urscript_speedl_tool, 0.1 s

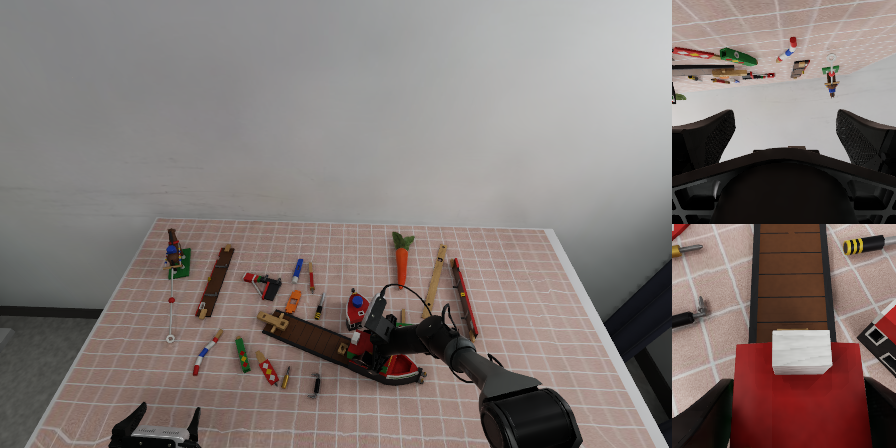R 61 818 395, -59 77 26, 39 -1 92, 66. L -330 759 230, 2 36 93, -99 -11 7, 100. Camera 890, 0 71 70, 100 0 0

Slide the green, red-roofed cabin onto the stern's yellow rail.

speedl(in_tool([-0.016, -0.005, -0.013, 0.00, 0.00, 0.00]), a=5) # right
rq_move(192) # right
speedl(in_tool([0.000, 0.000, 0.000, 0.00, 0.00, 0.00]), a=5) # left
rq_move(0) # left
